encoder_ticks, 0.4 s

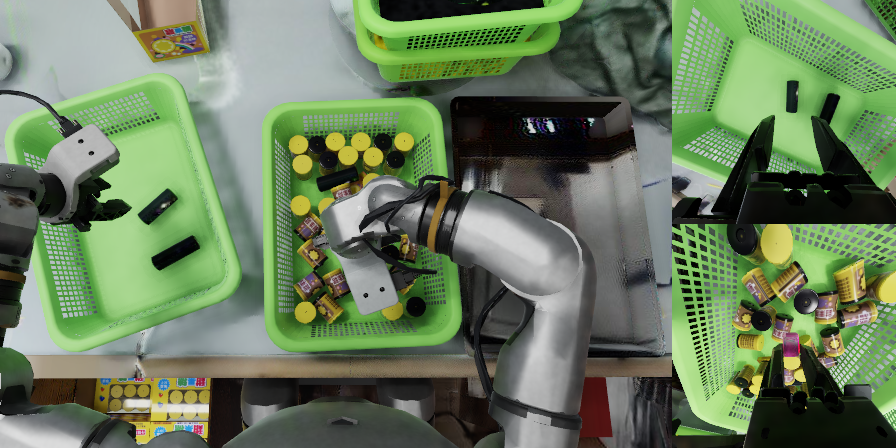R joints -99 -31 97 9 -8 -41 68, 246 -31 79, 4 -11 -99, -32 94 -12, 18. L joints -74 84 -70 20 -37 42 -67, 305 299 117, 24 -24 -94, -70 -72 1, 39. Camera 145 9 708, 21 -1 -98, 0 -100 1
923,1690,3150,2146,1960,1583,2825,18,1204,3009,1256,2280,1631,2521,1289,39

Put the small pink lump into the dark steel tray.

920,1685,3142,2145,1967,1565,2822,14,1204,3009,1256,2280,1631,2521,1289,39
